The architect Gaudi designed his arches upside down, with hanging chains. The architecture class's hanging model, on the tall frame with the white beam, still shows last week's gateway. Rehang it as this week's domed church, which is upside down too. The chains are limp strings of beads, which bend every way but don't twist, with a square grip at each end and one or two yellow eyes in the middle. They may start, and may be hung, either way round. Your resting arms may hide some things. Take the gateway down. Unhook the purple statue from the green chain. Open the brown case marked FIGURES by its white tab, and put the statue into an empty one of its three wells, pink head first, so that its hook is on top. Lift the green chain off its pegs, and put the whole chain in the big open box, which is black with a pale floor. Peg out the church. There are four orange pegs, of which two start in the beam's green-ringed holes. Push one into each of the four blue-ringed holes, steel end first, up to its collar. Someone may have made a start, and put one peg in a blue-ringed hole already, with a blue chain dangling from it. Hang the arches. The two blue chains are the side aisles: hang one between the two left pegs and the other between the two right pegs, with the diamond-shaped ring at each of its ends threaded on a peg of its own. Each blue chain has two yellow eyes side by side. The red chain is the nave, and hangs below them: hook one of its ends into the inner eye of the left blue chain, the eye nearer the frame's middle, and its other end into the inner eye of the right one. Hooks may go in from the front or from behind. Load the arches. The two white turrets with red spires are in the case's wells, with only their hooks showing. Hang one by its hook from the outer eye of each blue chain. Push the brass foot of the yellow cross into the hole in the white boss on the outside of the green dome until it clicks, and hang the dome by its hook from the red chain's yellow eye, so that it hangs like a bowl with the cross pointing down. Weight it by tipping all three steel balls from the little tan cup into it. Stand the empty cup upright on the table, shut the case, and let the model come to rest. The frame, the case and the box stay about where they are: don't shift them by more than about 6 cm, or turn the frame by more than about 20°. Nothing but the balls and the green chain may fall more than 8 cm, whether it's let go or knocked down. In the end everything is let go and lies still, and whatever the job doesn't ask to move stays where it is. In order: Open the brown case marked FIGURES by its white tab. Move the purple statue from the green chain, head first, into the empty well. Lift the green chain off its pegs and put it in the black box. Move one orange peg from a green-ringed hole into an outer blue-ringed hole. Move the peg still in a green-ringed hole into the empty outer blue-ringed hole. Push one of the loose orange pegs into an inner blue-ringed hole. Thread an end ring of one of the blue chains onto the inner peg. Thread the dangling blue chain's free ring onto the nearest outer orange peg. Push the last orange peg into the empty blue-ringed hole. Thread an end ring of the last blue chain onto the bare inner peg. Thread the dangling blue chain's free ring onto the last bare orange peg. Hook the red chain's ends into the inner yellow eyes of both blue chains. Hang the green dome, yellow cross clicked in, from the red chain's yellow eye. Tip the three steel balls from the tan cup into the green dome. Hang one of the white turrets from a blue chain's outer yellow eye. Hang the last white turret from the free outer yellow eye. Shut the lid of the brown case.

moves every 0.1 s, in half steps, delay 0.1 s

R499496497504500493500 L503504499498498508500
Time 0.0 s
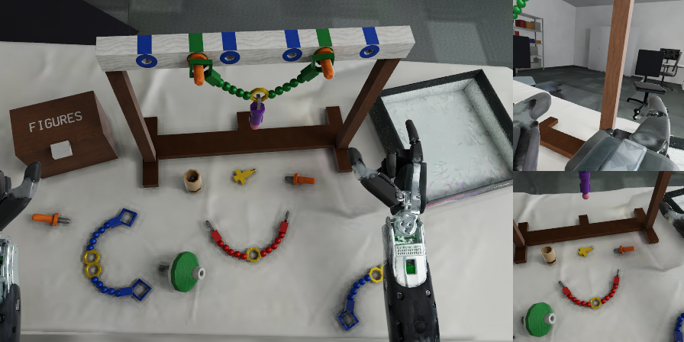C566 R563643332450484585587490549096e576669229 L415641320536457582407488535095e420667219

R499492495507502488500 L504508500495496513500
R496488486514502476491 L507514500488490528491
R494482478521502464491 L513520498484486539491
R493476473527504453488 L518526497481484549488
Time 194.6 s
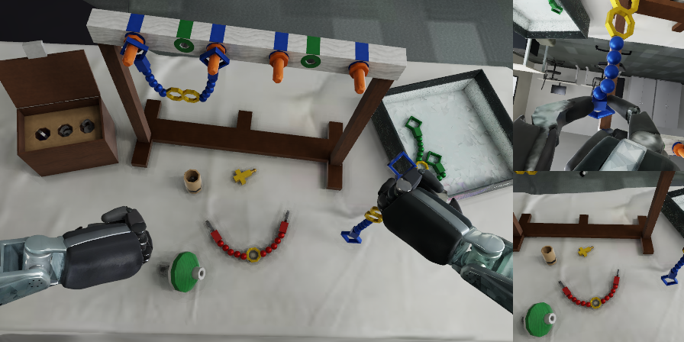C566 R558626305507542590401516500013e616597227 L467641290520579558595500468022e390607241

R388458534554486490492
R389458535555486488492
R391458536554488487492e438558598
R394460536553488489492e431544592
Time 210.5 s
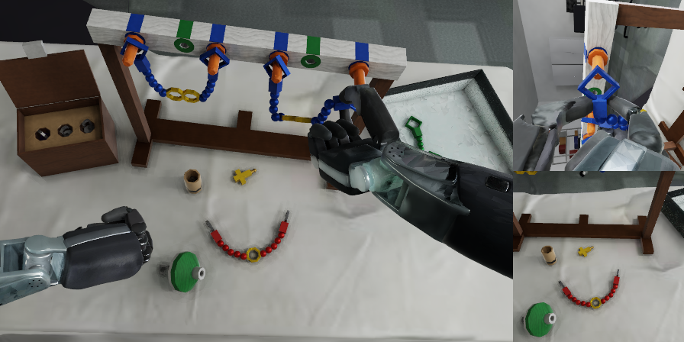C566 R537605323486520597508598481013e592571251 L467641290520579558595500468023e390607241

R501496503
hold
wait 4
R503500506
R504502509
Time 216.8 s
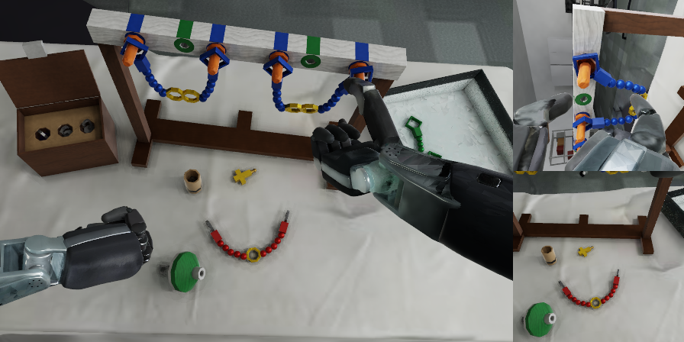C566 R538609322487520597509598481063e590567249 L467641290520579558595500468023e390607241

R498492467
R500492479
R501496491e497488489
R499496497e492488493
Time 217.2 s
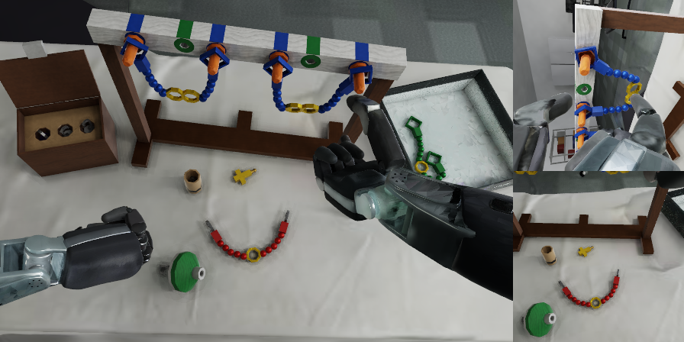C566 R538608317487520597508598481063e592566246 L467641290520579558595500468023e390607241

hold
hold
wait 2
R498510496497506505500 L505506503496496500500
R498518496494512510500 L510514506491490499500
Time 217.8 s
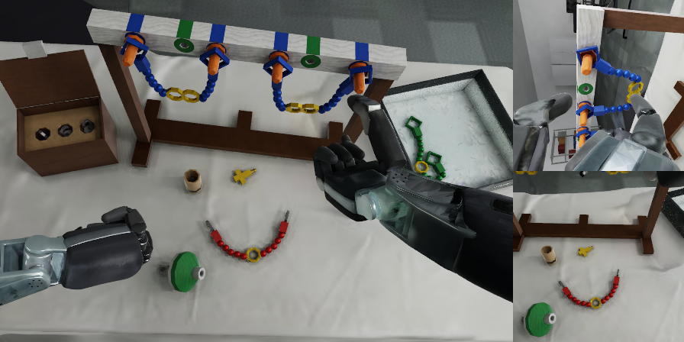C566 R538608316488520597506598481063e591566246 L468642290520580557595499469023e391608243

R494532494488520516496 L522528510480480498500
R492544493484528523500 L531538514471472495500
R490558490477538531500e482516536 L542548520460466493500
R489568487474544536500e478516538 L549558524456460493500
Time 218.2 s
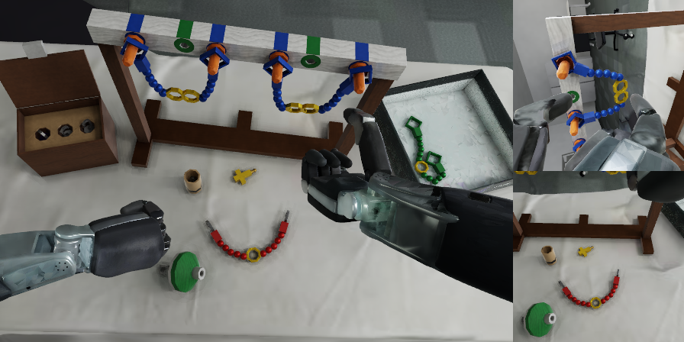C566 R537615315502528596488595472063e590569251 L472648292513588545599493486023e395615249

R488568489474544536491 L551560523453458494500
R486572488473546538491 L551562523453458494500
R486572488473546538492 L550560525455458495496e561526547
R488572489472546537495e481520528 L550560522455458495500e558514543
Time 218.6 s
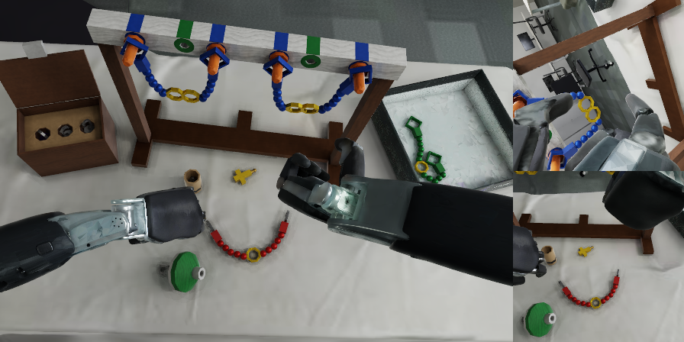C566 R534630312523550584451580466055e587574258 L483661297508599514597489522023e407626260

R490570490473546538493e483522525 L540550523463464497500
R490568490474546536495 L536546518465468496500
R489572487472546537493 L529534514472474496500
R489572487473546538495 L522526510479482497500e527490521
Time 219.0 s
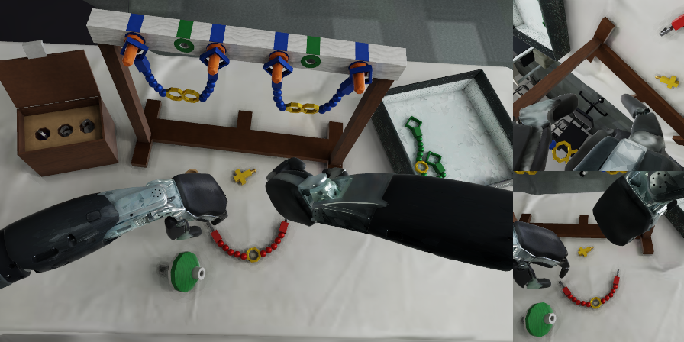C566 R532645309530573561420555475044e585581264 L491671301511599489587495548023e417630267

R491570488474546536493 L514518508487488499500e518476520
R492568486474546536495 L508512509494492503500
R493560489476540533494 L505506503496494500500
R494554490479534527500
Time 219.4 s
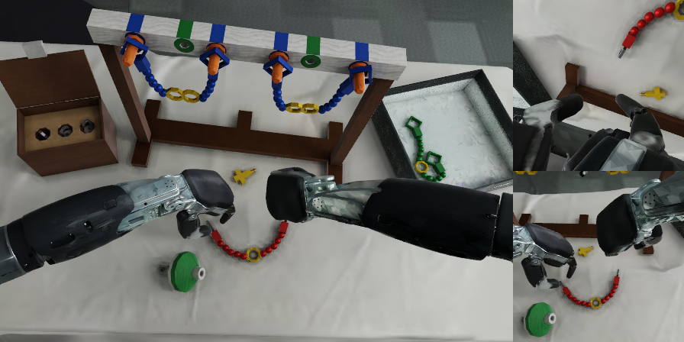C566 R530659307525590536404527498034e586590267 L494675302514597481583499556023e421629269

R495540493485526521500 Le501470510
R496530495488518516500 Le502464513
R495522497491514511500 L494498506
R498518496492512509500 L495500504
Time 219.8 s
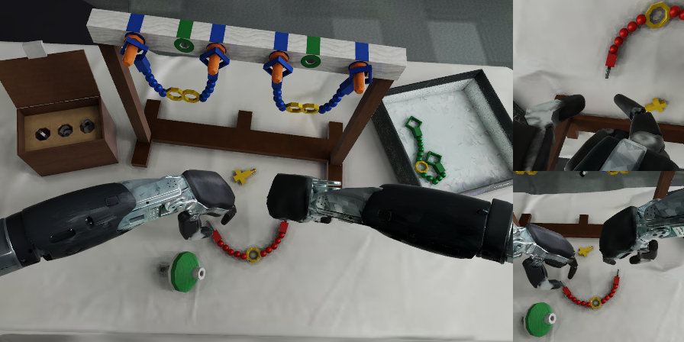C566 R528666305516596523402513513031e588596268 L495675302514597480583499556023e422625271

R498510499497506505500 L497500505
L498500503e501488503
Le501488503
L495500504
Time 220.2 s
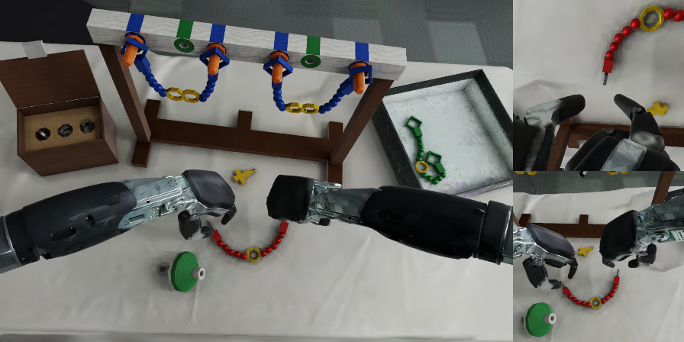C566 R528668305514597520402511517031e588598268 L495675302514597480583499556023e422624271

L496500502
hold
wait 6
R498504499498504503500 L501512498
R499510497496508507500 L502526497
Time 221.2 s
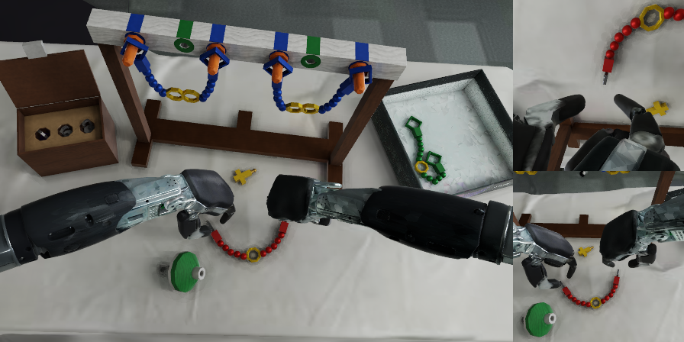C566 R528668305514597520402510518031e588599268 L494676302514597481582499557023e422625271

R497524494489518515500 L506544494
R495536493486526520500 L507556492
R499552495489520515500 L505548491
R499562497493512508500 L504536493e512508503
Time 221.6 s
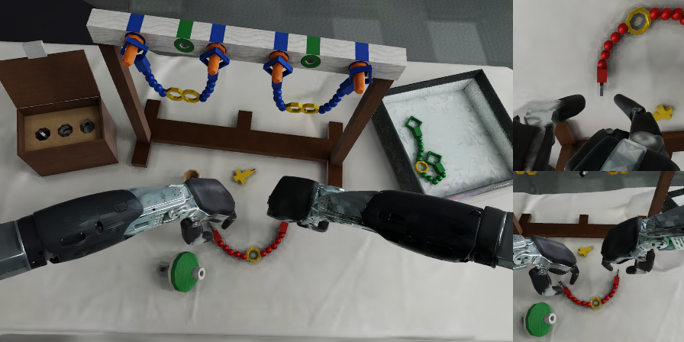C566 R527674304505599513405501530031e589603268 L495684301514597481582499557023e424627271

R501558498496506502500 L502524497e510502503
R501550498 L501516498
R500538500 L503508499500502500493
R503530499 L501506498500502500493
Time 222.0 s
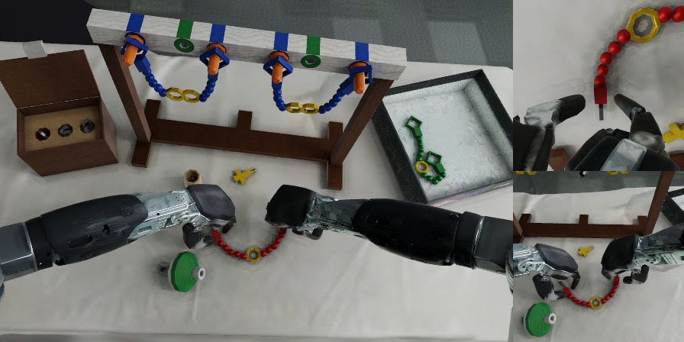C566 R527686304503599510406500534031e587610270 L495688301514597480582499557020e425629271

R503518499 L501504498500500500492
R501512498 L501504498500500500495
R500508500500498500489 L503504499500500500492
R501506498500498500489 L501504498500500500492
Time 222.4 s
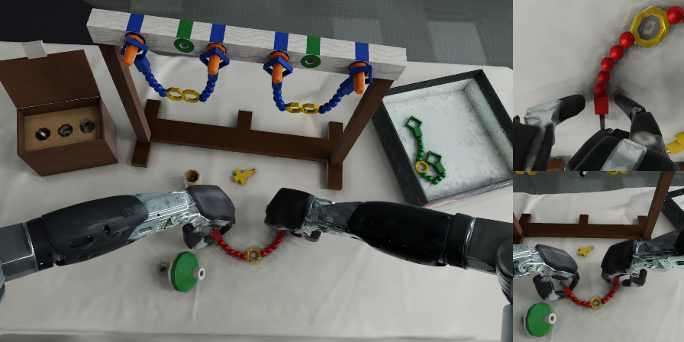C566 R527688305503599511406500533027e586612270 L495689301514597481582499557012e425629271

R501504498498500499491 L501504498499500502493
R504504498498500499494 L501504498
R504504498498500499489 L501504498
R502504497498500499492 L500504496
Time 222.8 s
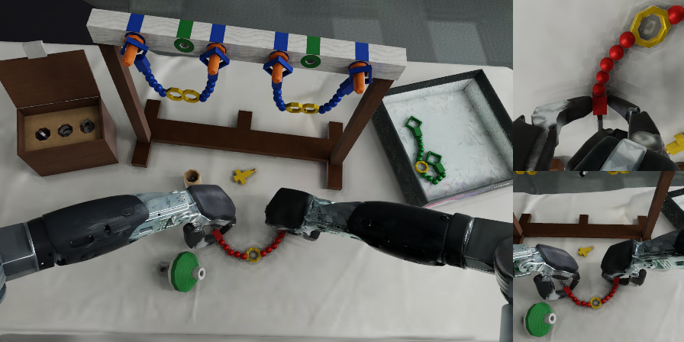C566 R527688305503599511406499533013e586612270 L495689301514597481582499557012e425629271

R502504497498500499492 L500504496
R504504498498500499492 L499504497
R504504498 L499504497
R502504497 L500504496
R502504497 L500504496
R504504498 L499504497
R504504498 L499504497
R502504497 L500504496
R502504497 L500504496
R504504498 L500504496
R504504498 L499504497
R502504497 L499504497
R502494497505502499492 L502494497502502501493
R502484497512502500492 L502484497504502500493
R498458499526502499492 L503456499512502500493
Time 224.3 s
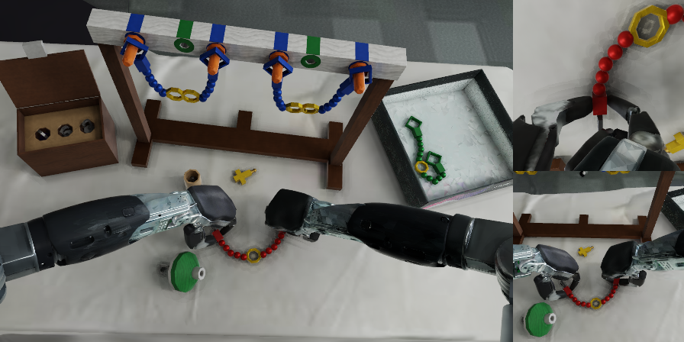C566 R527688304503599513406499534013e587611270 L495688301514597481582499557012e425628271

R495436501540504498492 L505434503518502501493
R493428505552502502492 L505424512532504500493
R492428509560500505492 L498424520543504502493
R491436516561500506492 L492430526551504504493
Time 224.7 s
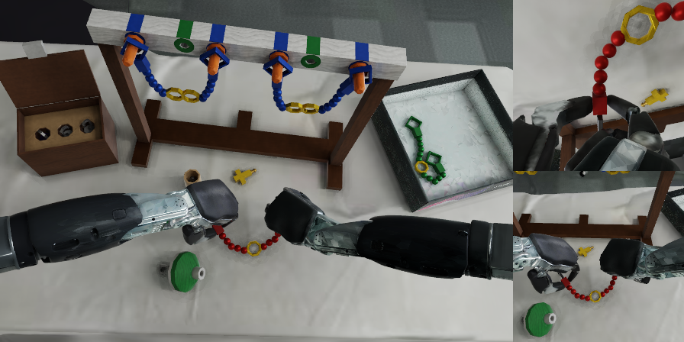C566 R525675306503589546407486534013e590605268 L496676302512599500583490554012e422621272

R491444520561498506492 L490436529555504504493
R492450521560498507492 L490440529555504504493
R492450521560498507492e499508502 L489442531555506504493
R491450520560496505492e502520501 L489442531554506503493
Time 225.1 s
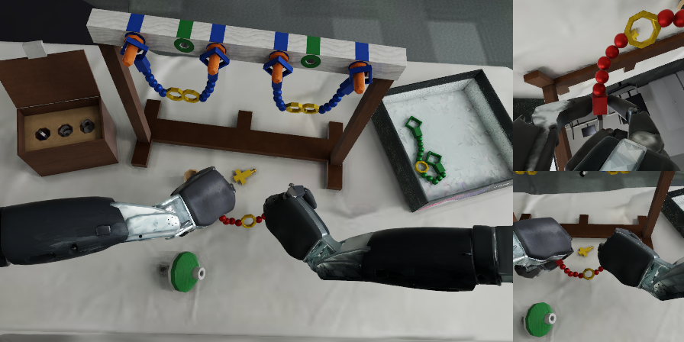C566 R523662311499557582408467521013e590602268 L494662309509591539585472544012e418612271

R492454521559498506492 L488442532554504503493
R493454524551506504492 L488444532558504504494
R496458523541516501492e500544500 L488446532561506506494
R494454522539518500492 L486450531561506506494
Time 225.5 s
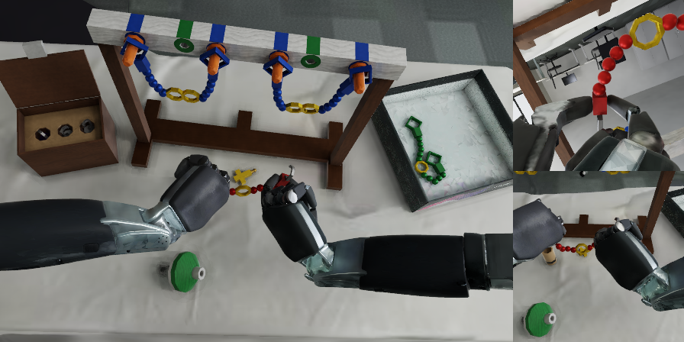C566 R522651316500518598409459507013e591610267 L491651316509567574587459526012e416606270

R496454523539518500492 L487450534562504504494
R494454522538516499492e513610470 L487452534560504505494
R506468522531520502492 L487454534557504505494e494516499
R504476525524514502492 L490466533544502504494e490532497
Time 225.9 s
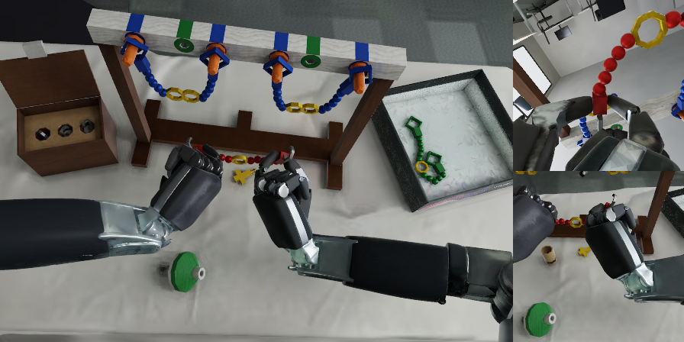C566 R520640321512487598409459505013e590624265 L489640323511526596590455502012e417602270

R502482529518510501492 L490482533531500502494
R502488536510506499492e486532496 L498488540516500500494
R503496543e488534493 L503496546
R506502534 L503496534e502534501
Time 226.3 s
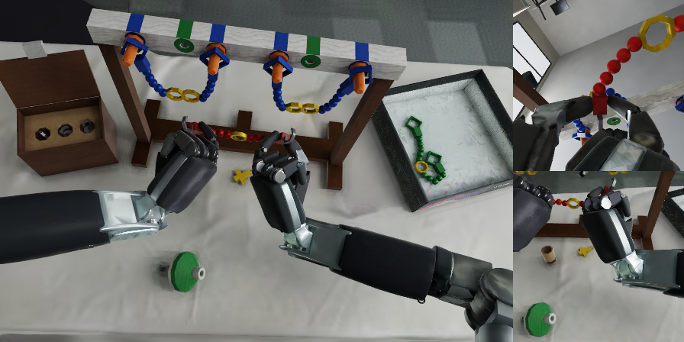C566 R520636327517476595409458505013e588632264 L487636331511508599590457493012e416607270

R502500520 L502496520e497536498
R499500509 L498502511
R500498504e497516494 L502498504
Re500516493
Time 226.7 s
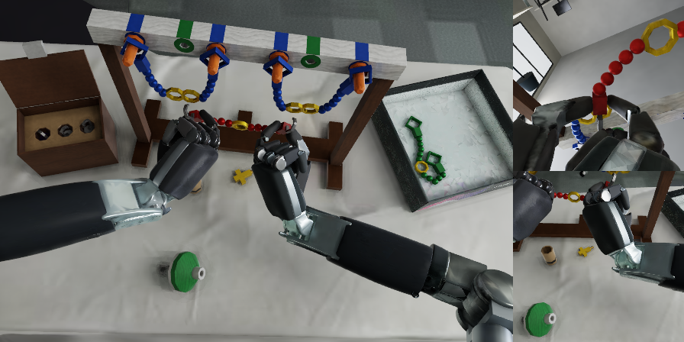C566 R521636331518476595409458506013e587634264 L487636335511508599590457493012e417611270

hold
hold
hold
hold
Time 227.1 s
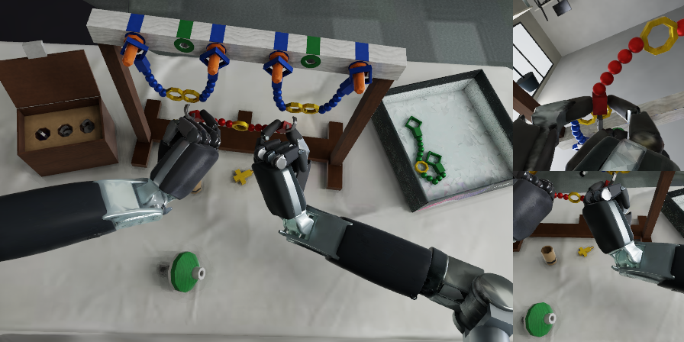C566 R521637331518476596410458506013e586636263 L487636335511508599590457493012e417611271

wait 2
R500498507 L499500509
R500498516 L502500517
R501498522e489518498 L501500522
R500498523e489522496 L503500523
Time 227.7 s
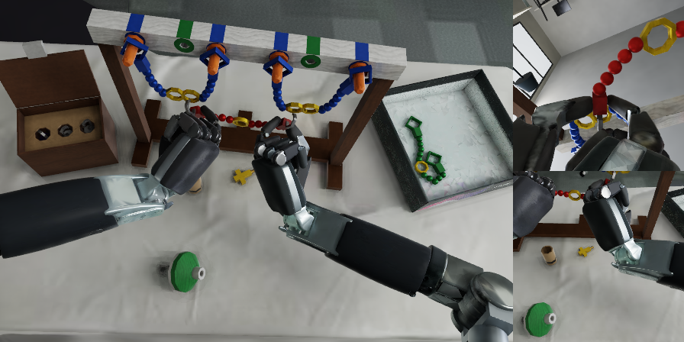C566 R521636334517476596409458506013e585636263 L488636338511508599590457493012e418612271

R503504523 L503500523e506522501
R501502522 L503500523e506524501
R496506514 L502510513
R494512506 L505514503
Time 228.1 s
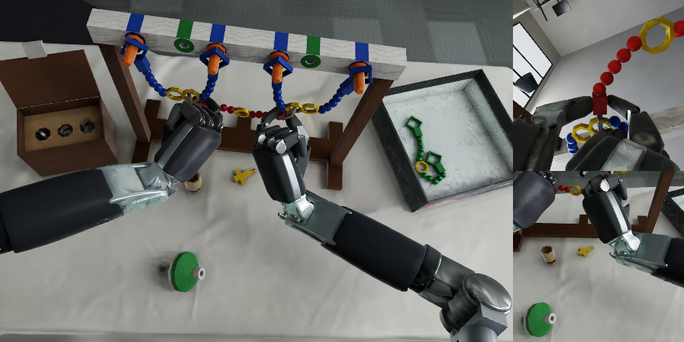C566 R521637338518476596409458506013e583639263 L488636342511507599590457493012e419615272

R495514501 L504516500
R497514501e493518492 L502516501
R500510500e495516493 L501510498
R503506499 L501506498e498510496
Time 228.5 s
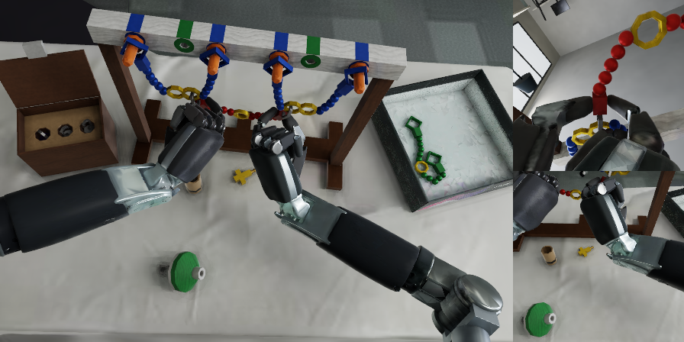C566 R520638338517475595409458506013e582641263 L489638342511507599590457493012e420617272

R503506499 L499504497e498510496
R502506501 L499504497
R502506501 L500504500
R503506499 L498504499
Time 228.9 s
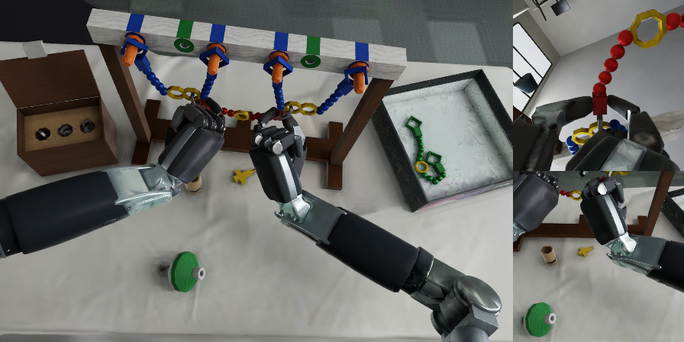C566 R520638338517476595410458506013e582641263 L489638342511507599590457493012e420618272

R503506499 L498504499
R502506501 L498504499
R502506501 L498504499
R503506499 L498504499
R503506499 L498504499
R502506501 L498504499
R502506501
R503504499500500500514 L500502500499500502514
R503502499500500500511 L500500500499500502512
R500502500498500499524 L498500499500500500525
R500500500498500499520 L498496499500500500520
R500498500499500502511 L500498500500500500510
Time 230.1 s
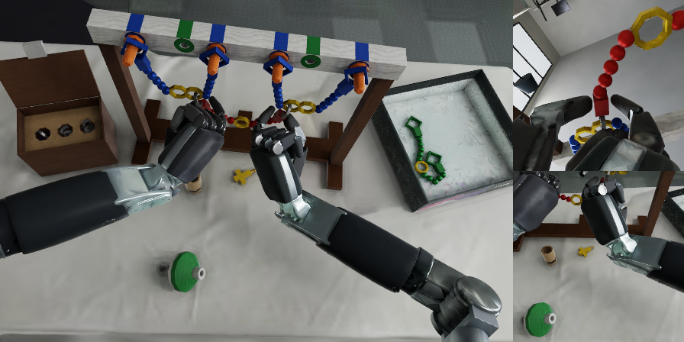C566 R520639338517476596410458506028e582641263 L489638342511508599590457493028e420618272

R502498501500500500505
hold
hold
hold
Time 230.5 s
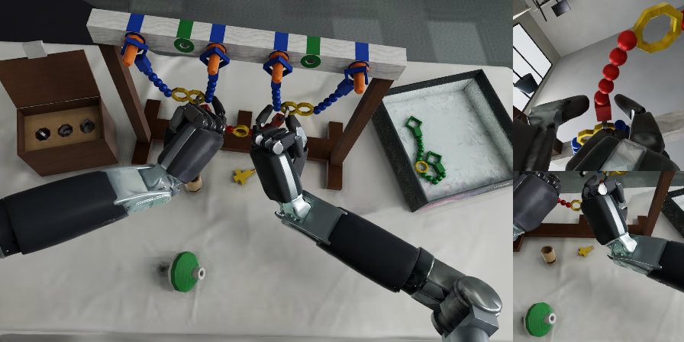C566 R520639338517476596410458506029e582641263 L489638342511508599590457493029e420618272

hold
hold
hold
hold
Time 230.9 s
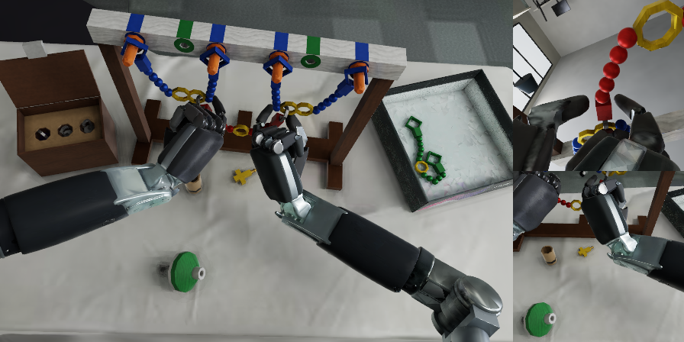C566 R520639338517476596410458506029e582641263 L489638342511508599590457493029e420618272

hold
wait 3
R499502490 L499498490
R498502480 L499498478
R496506470 L496498470
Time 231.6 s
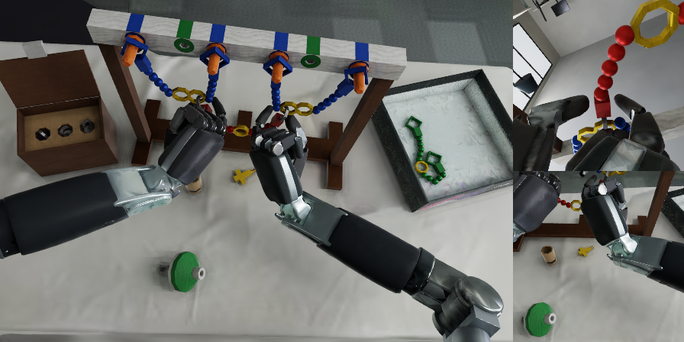C566 R520638336517476596410458506029e583641262 L489637340511507599590457493029e419617271

R498506464 L495500465
R497506461 L494500462
R496506459 L494500459e477510484
R498512452497500501500e512524472 L492504447e472514481
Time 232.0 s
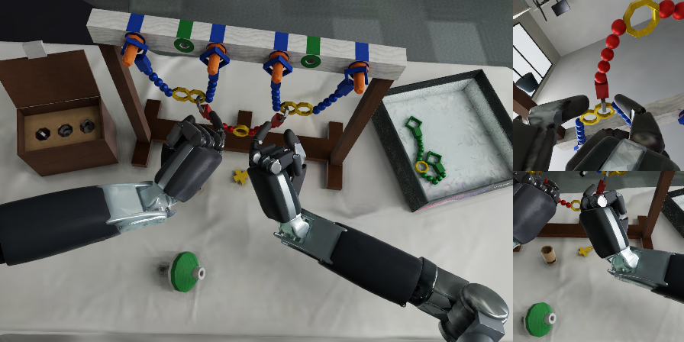C566 R519639328517476595410458506029e585643259 L488637332511507599590458493029e415617269

R503518446493500500500e516528465 L489508438495500497500
R517532463468498500505 L485516445476500482509
R524542482446496497505 L480526454456500468509
R530544492442494496506 L478530457451500465512
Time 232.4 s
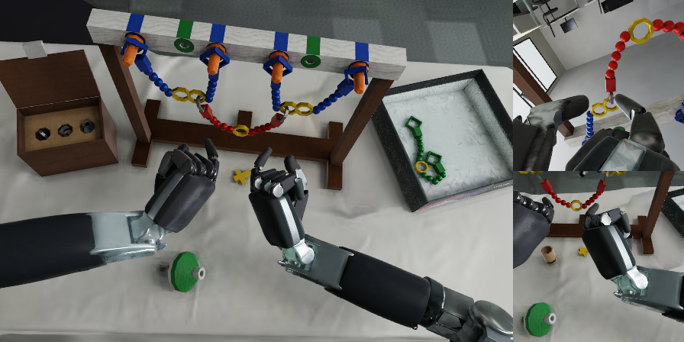C566 R521645321515493599409460511029e589645254 L486640322512519597586449499033e410619265

R533548496440492495505e528496475 L477532456450498462510e462538457
R535548495439494494506e523498476 L477534456450498462512e464544451
R535552495438496496506 L474536457449500464509
R534550497440494495506 L474536457449500464511
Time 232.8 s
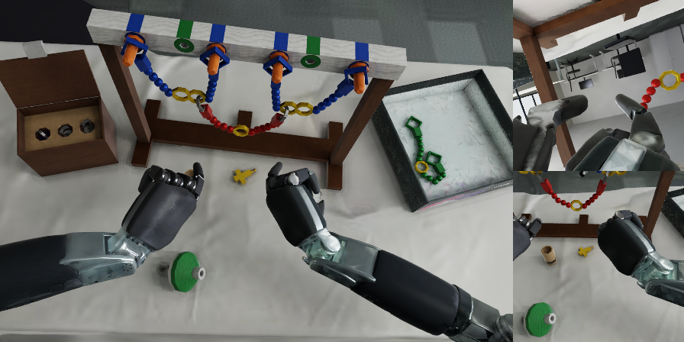C566 R527656320511539592407472523032e595643251 L482648313521550584569431523044e403625257

R536550498440494495505 L476534458450498462510
R535546499440496495505 L476536458450498462512
R534544501443496495505 L473534459449498464509
R529538503451496497505 L473536459449498464511
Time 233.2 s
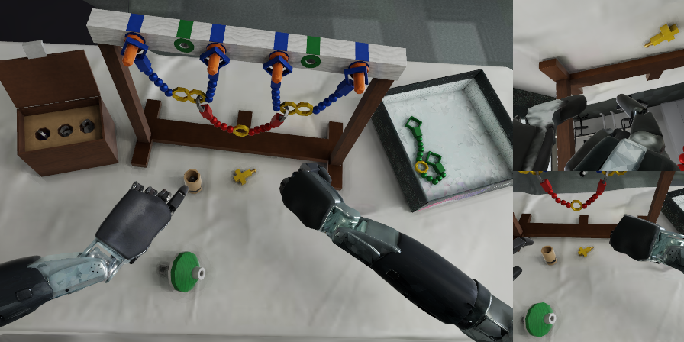C566 R534667318508576565405487527035e597640251 L477656304538570560548429551055e397630246

R526534503458498497505 L475534460450498462509
R518526501467498497505 L476536458450498462512
R512520503476498498500 L474534457451498465509
R508514502484498500500 L474534462451498465511
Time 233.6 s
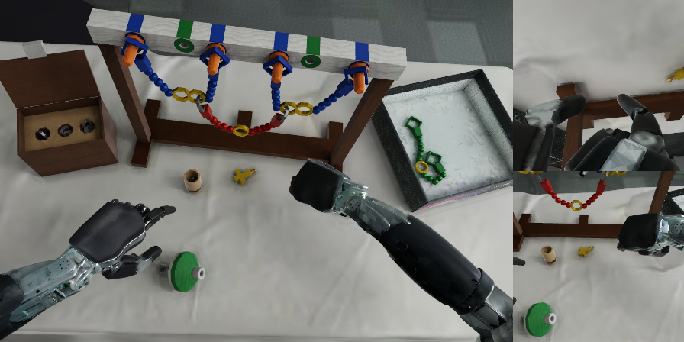C566 R538674318509591540404497527037e596639253 L473663295559574532529443577066e393634235

R506510501487500499500e500484512 L474536464453498466509e493518452
R504504500494500499500e503480511 L477530468459498471509
R503500502 L481526473464498474507
L486520480474498481506
